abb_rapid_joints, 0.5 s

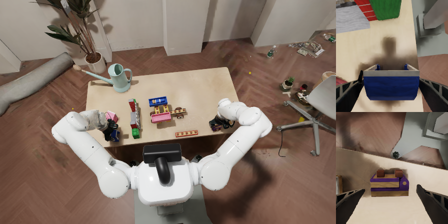R joints 27 -42 -77 -86 -63 -40 -5, 392 -379 54, 0 0 -100, -25 97 0, 81. L joints -34 -52 92 -93 -54 -11 -30, 367 344 66, -1 -17 -98, -100 6 0, 79. Camera -138 -21 1304, 46 -1 -89, -6 -100 -2
T_ROB_R: MoveAbsJ [27.2,-42.2,-76.7,-86.2,-63.2,-39.7,-5.4], vmax, fine, tool0;
T_ROB_R: g_MoveTo 80.9;
T_ROB_L: MoveAbsJ [-34.4,-52.1,92.4,-92.8,-54.1,-11.2,-30.3], vmax, fine, tool0;
T_ROB_L: g_MoveTo 78.6;

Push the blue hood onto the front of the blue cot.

T_ROB_R: g_MoveTo 82.0;
T_ROB_L: MoveAbsJ [-33.6,-52.1,92.1,-92.4,-53.8,-11.2,-29.9], vmax, fine, tool0;
T_ROB_L: g_MoveTo 19.6;
